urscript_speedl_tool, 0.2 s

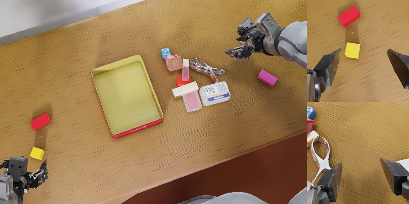R 256 1182 543, -38 86 35, 66 -1 75, 58. L -349 1171 174, 6 77 64, 99 3 -14, 67. Camera 1290, 0 96 29, 100 0 0

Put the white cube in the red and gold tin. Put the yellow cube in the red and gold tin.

speedl(in_tool([-0.045, 0.139, -0.020, 0.10, -0.08, -0.09]), a=5) # right
rq_move(81) # right
speedl(in_tool([-0.025, -0.059, 0.074, -0.16, -0.33, 0.09]), a=5) # left
rq_move(64) # left
